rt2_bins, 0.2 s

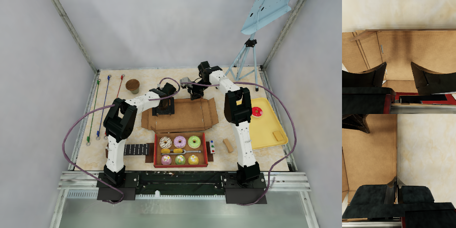R 469 -79 45, -3 64 -77, 100 5 1, 3. L 375 90 20, 36 3 -93, 6 -100 -1, 75. Camera -162 0 960, 50 4 -87, 1 -100 -4

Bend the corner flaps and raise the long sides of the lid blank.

0 128 128 128 128 128 128 255 131 139 144 130 129 126 110
